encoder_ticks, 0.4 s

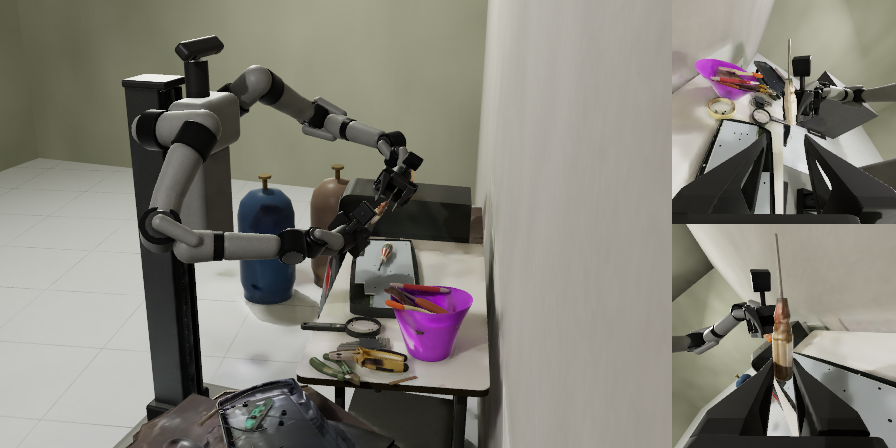R joints -6 50 -24 -118 72 16 -40, 448 -23 212, 31 95 9, 76 -20 -61, 21. L joints -35 53 -34 -101 61 31 -60, 468 60 238, -2 -96 -27, -85 -13 51, 45. Camera 939 -1664 833, -31 89 -34, 94 33 0
1981,2622,1770,711,2869,2234,1596,21,1653,2649,1658,898,2739,2403,1363,45

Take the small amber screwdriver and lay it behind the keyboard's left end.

1986,2621,1767,709,2865,2228,1595,0,1677,2627,1665,891,2799,2405,1401,46
